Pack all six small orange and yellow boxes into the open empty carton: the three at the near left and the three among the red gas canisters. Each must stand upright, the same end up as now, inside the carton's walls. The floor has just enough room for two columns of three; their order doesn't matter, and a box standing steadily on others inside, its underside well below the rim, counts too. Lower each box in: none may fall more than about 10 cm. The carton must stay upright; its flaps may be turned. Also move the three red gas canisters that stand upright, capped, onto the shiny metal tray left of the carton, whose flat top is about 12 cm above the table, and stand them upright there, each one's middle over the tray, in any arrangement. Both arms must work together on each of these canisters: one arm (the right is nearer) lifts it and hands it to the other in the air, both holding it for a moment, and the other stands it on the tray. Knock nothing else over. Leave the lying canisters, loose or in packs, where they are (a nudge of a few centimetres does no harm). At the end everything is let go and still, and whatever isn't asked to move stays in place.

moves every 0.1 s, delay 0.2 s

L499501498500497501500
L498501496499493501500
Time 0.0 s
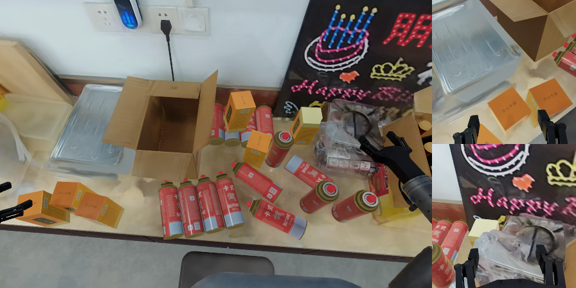C562 R604641329484527595599502516072e579669212 L383646293544560567584500445073e398611179

L497502490499487503500
L496503487499483504500
L495506486497479504500e528524478
L493508488497476504500e528531484
L489512497498475501500
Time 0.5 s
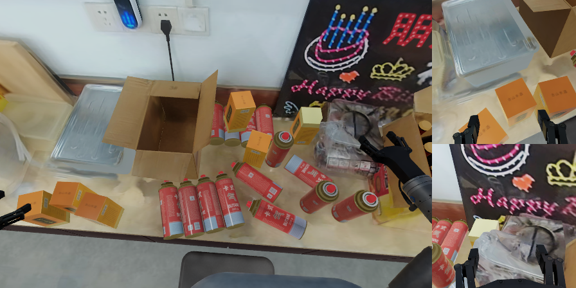C562 R604641329484527595599502516072e579669212 L379649288521565573595503470073e405615173

L485521502495475498500
L484527508495478496500
L483530513496480496500
L488530514497486497500
L494528514499492498500e495510511
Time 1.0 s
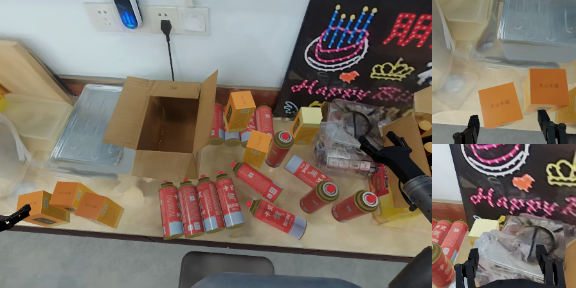C562 R604641329484527595599502516072e579669212 L369662288488572569599501515073e411628172

L498521509500496498500e495496502
L500517503
L499509501
L499503500
hold
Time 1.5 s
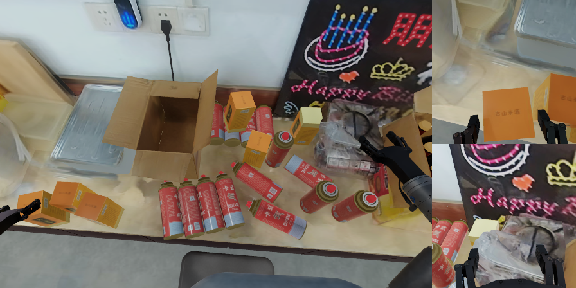C562 R604641329484527595599502516072e579669212 L368671292486573567598499522073e410633177

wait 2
L499505502499499501500
L499510503
L501512505
L500513505e494491499
L500513505e493489498
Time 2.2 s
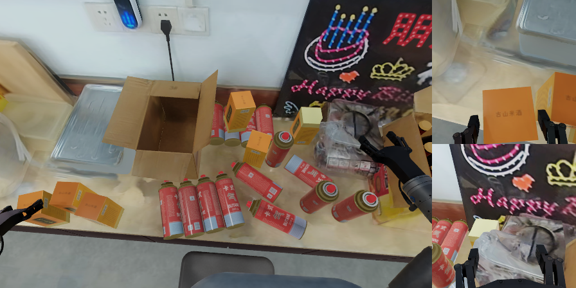C562 R604641329484527595599502516072e579669212 L367674293484573566597500523073e409633177

L499516501
L499514501
L500511502
L500505502500500500460
L500500501500501500460e497493499
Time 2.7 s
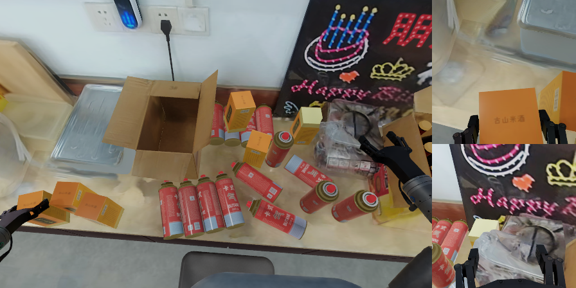C562 R604641329484527595599502516072e579669212 L367681295484573566597500523073e407631177

L500499501500500500460e497493499
L500499500500500500460
L500499500500500500460
L500499500500500500460
hold
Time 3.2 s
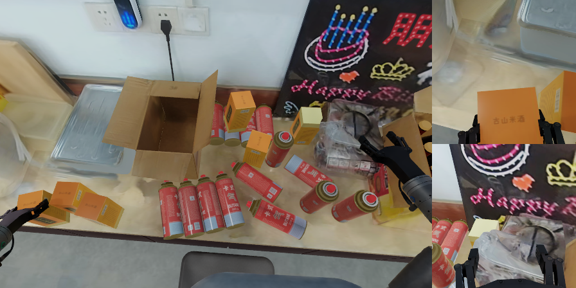C562 R604641329484527595599502516072e579669212 L367681295485573566597500523062e407630177

hold
L498491499
L496484498
L495467498
L494455498
L495442501e489478500
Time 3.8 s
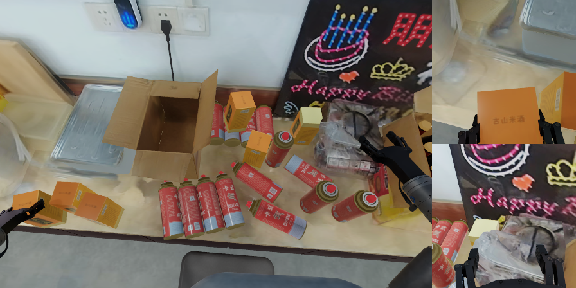C562 R604641329484527595599502516072e579669212 L366675293485574565597499523062e405628178

L498436502e486474501
L504435506502501501490
L509436510503501500490
L522443523507501498490
L529454530507501497490
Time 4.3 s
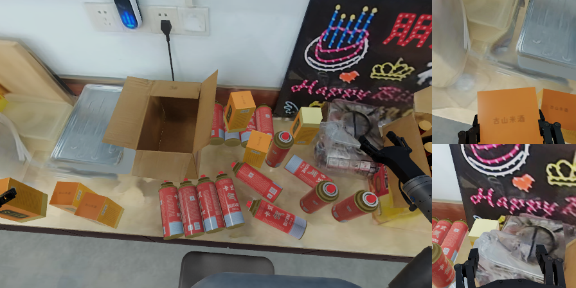C562 R604641329484527595599502516072e579669212 L368644295487572568597496523062e400620180

L539468536508502495490e486482513
L542476540510502495490e488481511
L545484539509502494490
L546484541509502493490
L547484541510503493490
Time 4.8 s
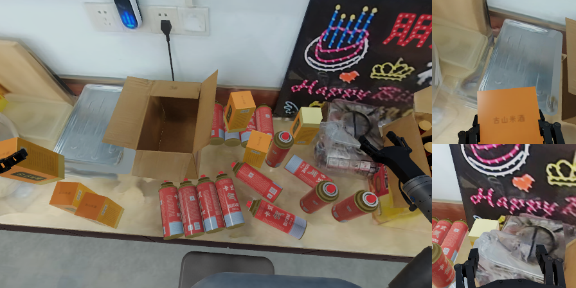C562 R604641329484527595599502516072e579669212 L387627314495561579596482520062e393612188

L547485541510503493490
L545485538509502493490
L543485536509502494490
L534487529507502495490e492498527
L527490522505502496490e494499523
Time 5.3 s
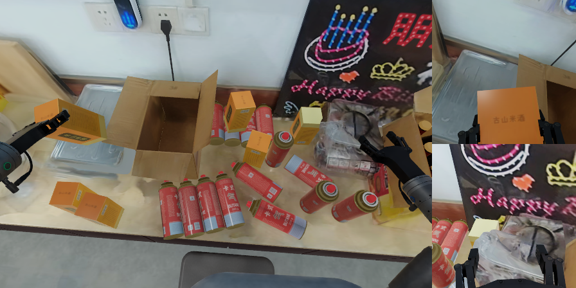C562 R604641329484527595599502516072e579669212 L411619334504547588594467513062e387609201

L519490517505501497490
L515493513504500498490
L508496507
L504498502
L500498501
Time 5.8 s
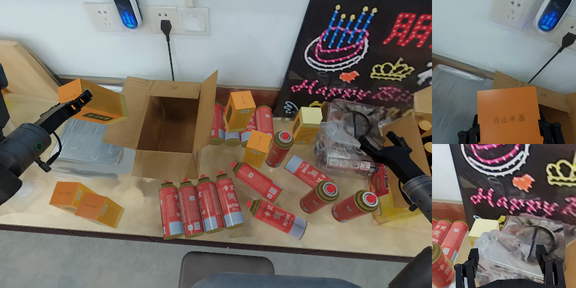C562 R604641329484527595599502516072e579669212 L420616341508541591592462509062e385607209

L500498501
L500498501
L500498501
L500498500
hold
Le501515504
Le503529509
L500497501e505534511
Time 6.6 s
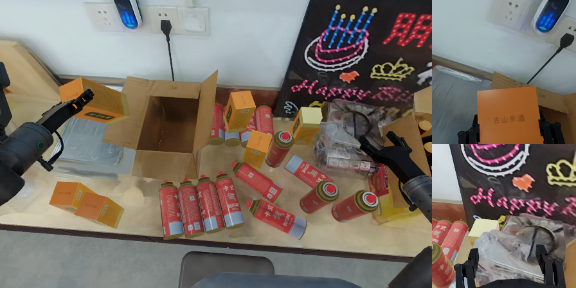C562 R604641329484527595599502516072e579669212 L420616341508541591592463509063e385610211

L501498501e507535514
L499502500e509537516
L500505500e511538518
L502508501e514541522
L505506501e517545527
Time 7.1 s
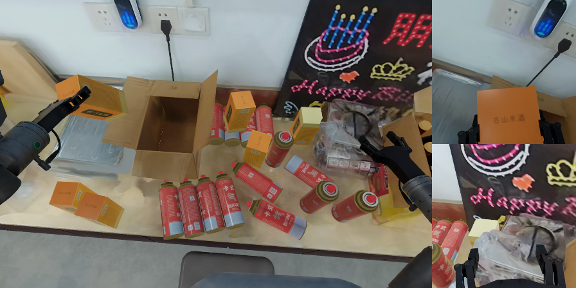C562 R604641329484527595599502516072e579669212 L419614341507539592592461509063e388622215

L505503502e521549532
L508501503e525552537
L510500504e529552541
L512499505500504501490e533552546
L515498506501504501490e536551550
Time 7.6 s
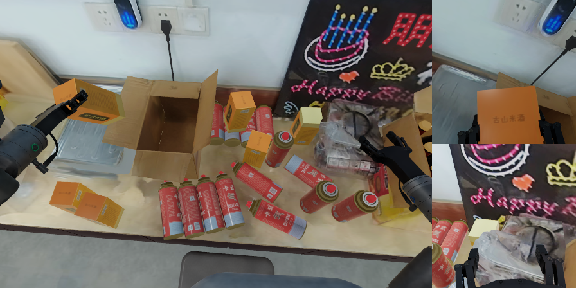C562 R604641329484527595599502516072e579669212 L417616340505541591591461512063e393634220

L517496507501504501490e539548553
L515495507501504501490e540542551
L513493506502504501490e532528539
L512492506502503501490
L511495506501503502490
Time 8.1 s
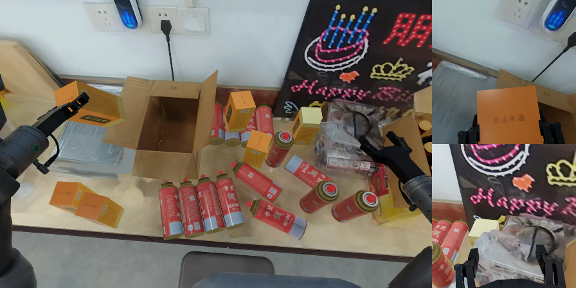C562 R604641329484527595599502516072e579669212 L417617340507542591591460512063e403648231

L511496506501503503490
L511496505501503503490
L508493503502502502490
L505494502
L503497502
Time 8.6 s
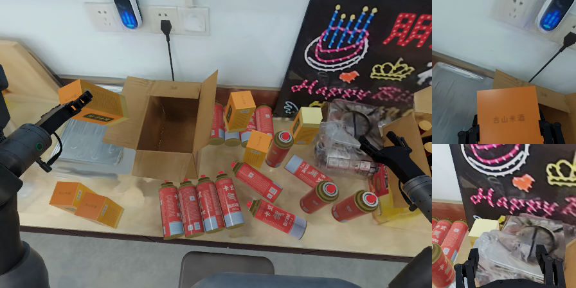C562 R604641329484527595599502516072e579669212 L420616341508541591592461510063e406650234

L501498501
hold
hold
hold
hold
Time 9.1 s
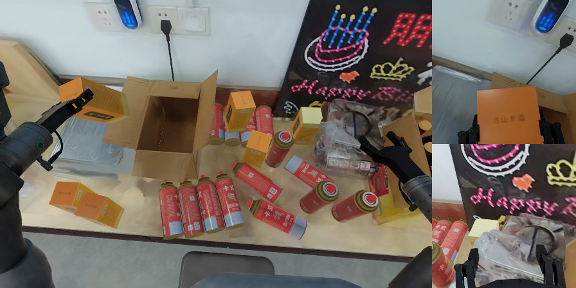C562 R604641329484527595599502516072e579669212 L420615341508541591592462509063e406650236

L507501503500501501490
L514503506500503502490
L529504512500505504490e487487500
L538505517499507506490e481479502
L549510518498508510490
L554510520499508512490
L557508515499508514490e486469527
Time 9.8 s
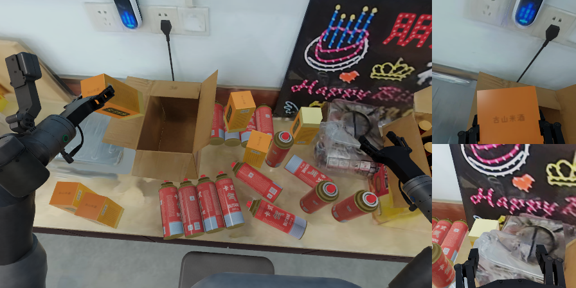C562 R604641329484527595599502516072e579669212 L435618348512542590595470502063e403644240

L553506511499506516490e489466532
L540505507499503516490
L536502506500503513490
L525500504501502508490e504486521
L517500503500502505490e497482512
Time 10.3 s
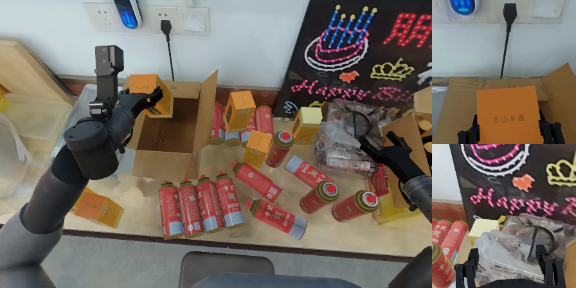C562 R604641329484527595599502516072e579669212 L459622353508546588600496493063e402635253

L504499502500500504490
hold
hold
hold
hold
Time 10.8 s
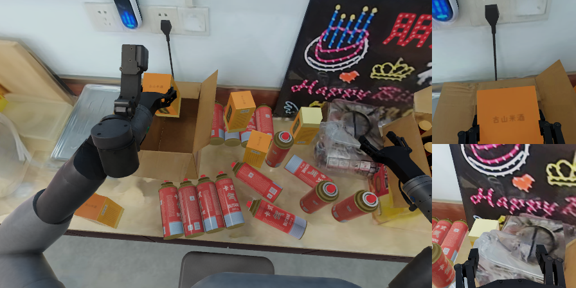C562 R604641329484527595599502516072e579669212 L464622353507547588600500492063e403630260

L499506504497500500490
L501512507493500500490
L502522513487500501490e504485518
L503528518483500501490e503474523
L499533519484499502490
L499537518487499502490
L503545511490500501490
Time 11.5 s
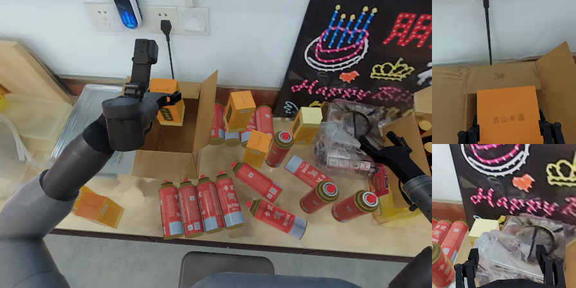C562 R604641329484527595599502516072e579669212 L465634360506566575600500492063e405626265

L502546506494500500490e497499497
L500550501496500500490e492500491
L495548500
L498548500
L500547500
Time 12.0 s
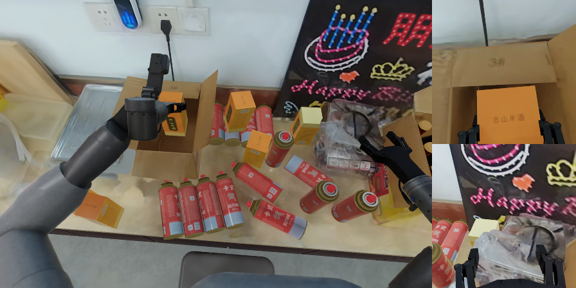C562 R604641329484527595599502516072e579669212 L466656364505572569600500492063e407627267

L500541505
L501536508
L500529507
L501524503
L501518500
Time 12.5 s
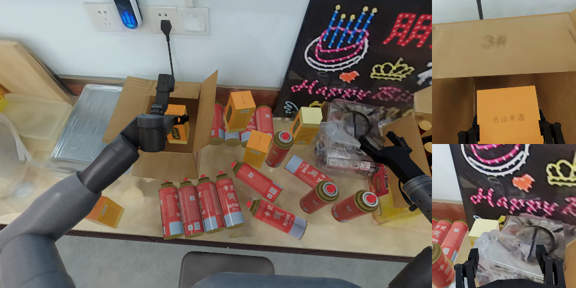C562 R604641329484527595599502516072e579669212 L465675367505572569600500492063e408632265

L501514499
L500508499500500500514
L501503498500500500510
L501501498500501500508
L501502498
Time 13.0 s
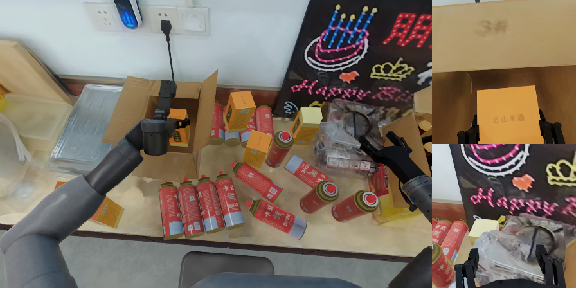C562 R604641329484527595599502516072e579669212 L466679368505572569600501492070e409634264

L499503498
L500503498
L500503498
L500503498
L500502498
hold
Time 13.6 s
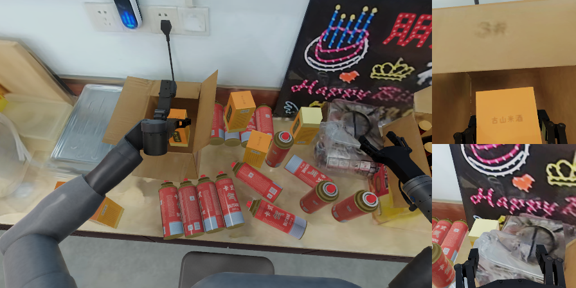C562 R604641329484527595599502516072e579669212 L466679368506572569600501491072e409634264

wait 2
L500494498
L500488496
L500480497
L499475498
L498467495
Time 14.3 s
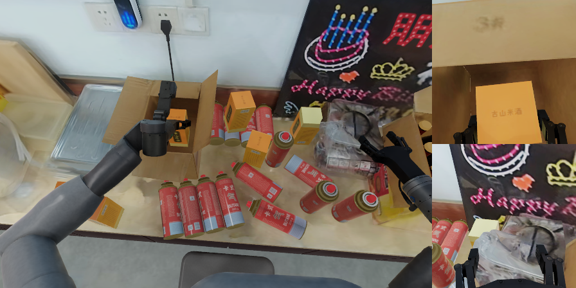C562 R604641329484527595599502516072e579669212 L466677365506573568600500491072e407632263

L497460491502501500500
L489461481505511504500
L480466472508519507500
L472474466509522509500
L473478464509523510500
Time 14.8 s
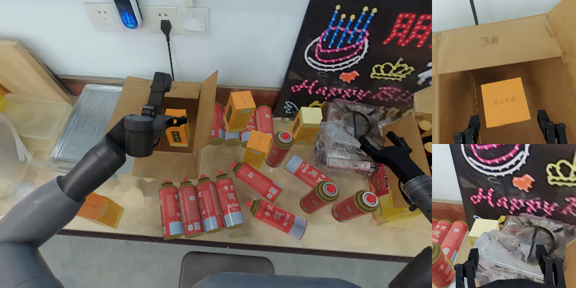C562 R604641329484527595599502516072e579669212 L462660357514570571597505476072e399623255

L471482462507523510500
L472483462506523510500
L468488462503523511500
L467493460500524511500
L464498460497523511500
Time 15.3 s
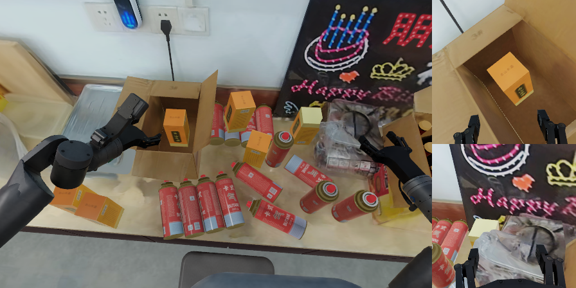C562 R604641329484527595599502516072e579669212 L450650338536564567573525437072e385598228

L462501462495521512500
L462505464492520512500e509471484
L463508465490520512500e506480493
L464511466489520512500
L466511467488519512500
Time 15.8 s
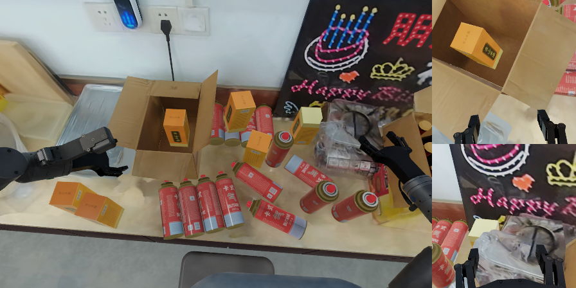C562 R604641329484527595599502516072e579669212 L433652317546579540533527409072e387580214

L466512468488519512500
L467511468489519512500
L470514469489518511500
L472516471489518510500
L484523482493514507500
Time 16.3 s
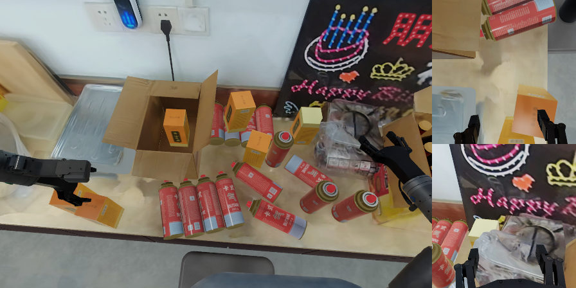C562 R604641329484527595599502516072e579669212 L416659298534594505493508401072e387578216

L494528492496509504500e500497514
L500524496498505501500e501495512
L498517497499502501500
L499507500
L501502501
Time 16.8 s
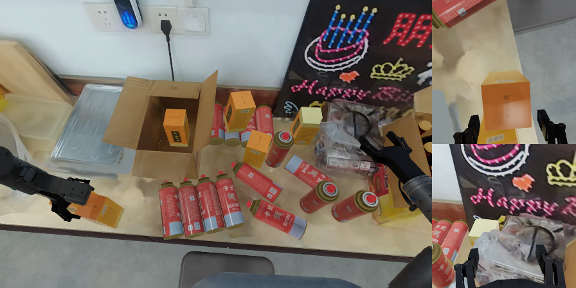C562 R604641329484527595599502516072e579669212 L411671292526596493477500403072e387578221

hold
hold
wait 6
L501506500
L502511501
L503515499
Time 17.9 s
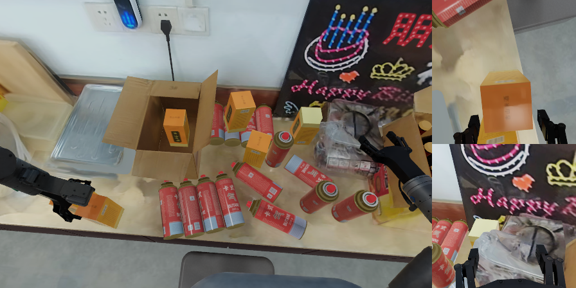C562 R604641329484527595599502516072e579669212 L412672293526596494477500403072e387578221

L502515498
L502515498e501498507
L502515498e501498508
L500512498
L500510499
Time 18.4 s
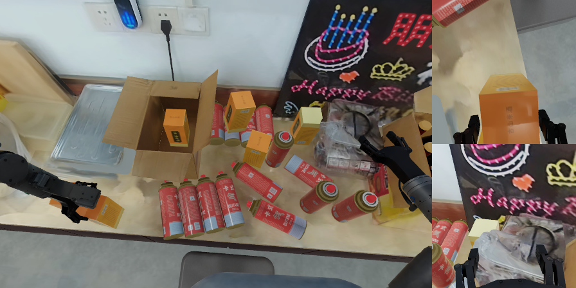C562 R604641329484527595599502516072e579669212 L413679293526596494477500403072e386580223

L500505500500500500460
L499501499499500500460
L499500499500500500460
L499500499500500500460e501495502
L499500499500500501460
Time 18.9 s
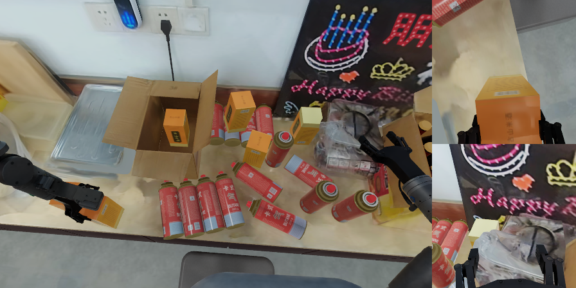C562 R604641329484527595599502516072e579669212 L413681293527596494477500403063e386581225

L499500499499500501460
hold
hold
hold
hold
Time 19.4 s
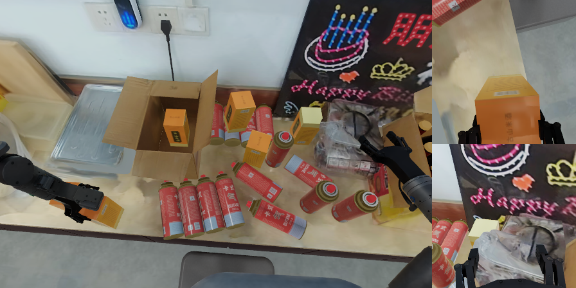C562 R604641329484527595599502516072e579669212 L413681293526596493476500403062e386580225

L500492500
L501483500
L502464503
L503450504
L503439506505500500490e514466484
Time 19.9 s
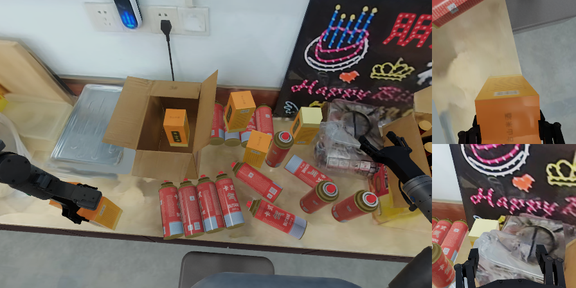C562 R604641329484527595599502516072e579669212 L413675291526596491477497403062e388575222

L505434506506498499490e516466479
L511436508513494496490
L519440512521490493490
L523448510523488492490
L527454512525488491490
